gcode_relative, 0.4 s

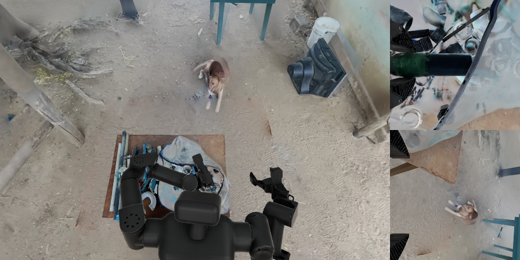R 373 -336 233, 78 23 -58, 27 -96 -1, 105. L 326 -19 145, 20 6 -98, 42 -91 3, 39. Camera -86 -3 1465, 50 3 -87, 4 -100 -1

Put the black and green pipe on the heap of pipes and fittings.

T2 G91 G1 X-6.5 Y46.5 Z17.1 A-0.2 B0.7 C-2.5 S0.0
